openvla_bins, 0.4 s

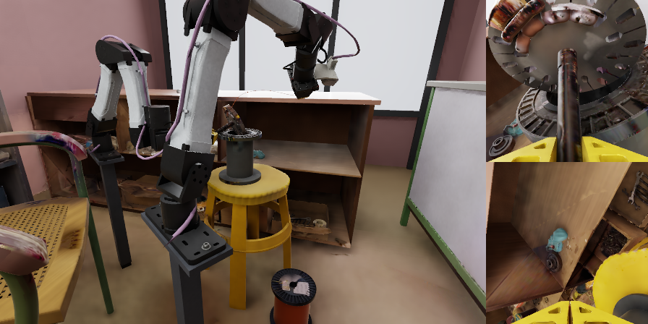R 181 -214 782, 12 38 92, 18 90 -39, 0. L -97 -91 809, 82 -18 54, 53 60 -60, 14. Camera 346, 0 -94 -33

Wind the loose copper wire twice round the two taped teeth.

118 107 158 114 113 72 0 128 128 128 128 128 128 0
